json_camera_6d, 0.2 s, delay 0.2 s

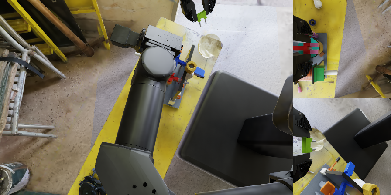R 187 -285 714, 40 52 75, -88 46 14, 32. L -4 -101 739, -16 13 98, 31 -93 18, 22. Camera 913, 0 -20 -98
{"right": {"position": [0.187, -0.285, 0.714], "rotation": [0.276, 0.715, -0.642, -0.876, 0.462, 0.138], "gripper": 0.032}, "left": {"position": [-0.004, -0.101, 0.739], "rotation": [-0.935, -0.337, -0.109, 0.315, -0.932, 0.180], "gripper": 0.022}}

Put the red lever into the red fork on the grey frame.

{"right": {"position": [0.187, -0.285, 0.714], "rotation": [0.278, 0.716, -0.641, -0.876, 0.463, 0.137], "gripper": 0.000}, "left": {"position": [0.004, -0.099, 0.738], "rotation": [-0.935, -0.338, -0.108, 0.316, -0.931, 0.181], "gripper": 0.000}}
